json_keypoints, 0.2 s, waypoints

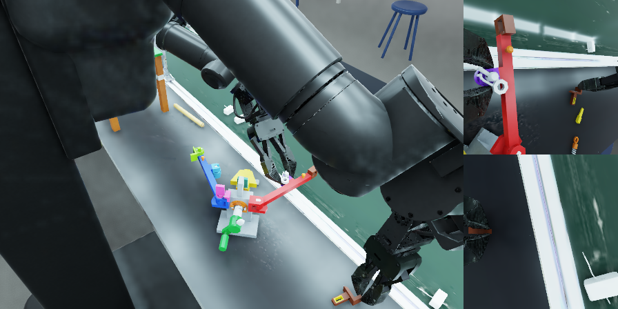R 246 -470 25, -20 2 -98, -20 -98 2, 7. L 296 -159 78, -3 -72 -69, -100 7 -2, 25. Camera -169 -601 717, 42 62 -66, 83 -56 0
{"right": {"points": [269.5, -472.9, 142.2, 248.3, -457.0, 24.5, 243.1, -483.0, 24.9]}, "left": {"points": [299.9, -72.8, 161.3, 273.7, -157.8, 77.7, 318.6, -160.8, 78.8]}}

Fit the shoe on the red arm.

{"right": {"points": [278.2, -461.4, 170.6, 257.3, -448.9, 52.7, 251.9, -468.2, 53.3]}, "left": {"points": [300.0, -72.8, 161.4, 286.2, -158.6, 78.0, 306.2, -159.9, 78.5]}}
